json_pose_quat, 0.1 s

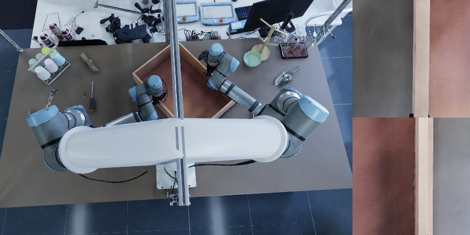R 619 -284 134, 0 -1 -100, 62 -78 1, 11. L 430 84 135, 0 0 -100, 62 -78 0, 16. Camera -170 -5 1633, 31 -1 -95, -6 -100 0
{"right": {"position": [0.619, -0.284, 0.134], "rotation": [0.003, 0.944, 0.329, -0.001], "gripper": 0.011}, "left": {"position": [0.430, 0.084, 0.135], "rotation": [0.002, 0.944, 0.331, 0.002], "gripper": 0.016}}

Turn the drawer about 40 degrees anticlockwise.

{"right": {"position": [0.614, -0.283, 0.128], "rotation": [0.001, 0.944, 0.330, -0.003], "gripper": 0.000}, "left": {"position": [0.425, 0.085, 0.130], "rotation": [0.002, 0.944, 0.330, 0.001], "gripper": 0.000}}
